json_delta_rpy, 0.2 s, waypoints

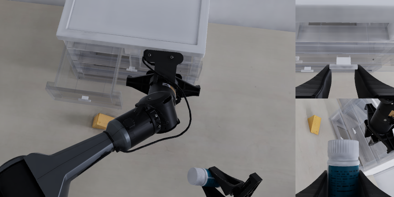R 209 -132 179, 69 67 -29, 62 -33 72, 31. L 439 -6 167, 68 1 -74, 0 -100 -2, 28. Camera 99 -13 882, 36 5 -93, 14 -99 0

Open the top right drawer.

{"right": {"position": {"x": 0.1, "y": 0.1, "z": 0.1}, "grip": 0.20}, "left": {"position": {"x": -34.8, "y": 5.6, "z": 1.0}, "rotation": {"roll": 0.2, "pitch": -0.2, "yaw": 1.0}, "grip": 0.15}}
